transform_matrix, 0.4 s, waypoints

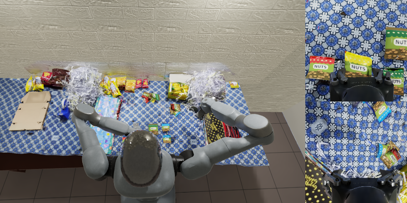R 420 -404 159, 21 6 -98, 70 69 19, 102. L 272 54 38, 17 -3 -98, 9 -100 4, 73. Camera -90 -27 1339, 48 -3 -88, -4 -100 1
right matrix: -0.683 0.701 0.206 0.420 0.724 0.687 0.063 -0.404 -0.098 0.192 -0.976 0.159; gripper: 0.102
left matrix: 0.981 0.087 0.171 0.272 0.093 -0.995 -0.029 0.054 0.168 0.045 -0.985 0.038; gripper: 0.073

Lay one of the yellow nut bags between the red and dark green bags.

right matrix: -0.682 0.702 0.206 0.420 0.725 0.685 0.063 -0.405 -0.097 0.193 -0.976 0.159
left matrix: 0.981 0.099 0.168 0.269 0.105 -0.994 -0.028 0.054 0.164 0.045 -0.985 0.023; gripper: 0.071
